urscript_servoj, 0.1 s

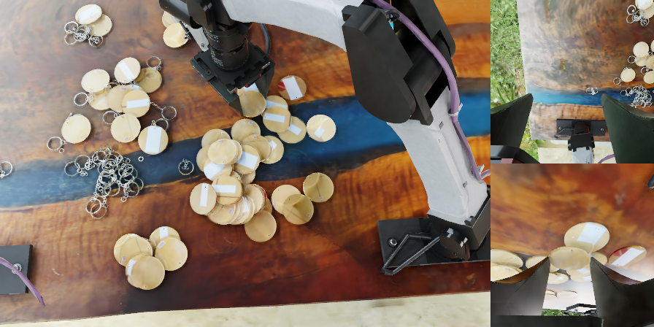R joints 48 132 108 -69 3 13, 261 -84 23, -1 -7 -100, 58 -81 5, 49. L joints 12 85 111 -86 5 9, 278 426 313, 51 2 -86, 1 -100 -1, 87. Camera -104 -51 715, 34 -3 -94, -7 -100 0
servoj([0.8464, 2.3028, 1.8771, -1.2087, 0.0438, 0.2287]) # right
rq_move(110) # right
servoj([0.2034, 1.4761, 1.9454, -1.5024, 0.0845, 0.1641]) # left
rq_move(0) # left

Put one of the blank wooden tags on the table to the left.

servoj([0.8366, 2.2832, 1.9083, -1.2271, 0.0425, 0.2185]) # right
rq_move(154) # right
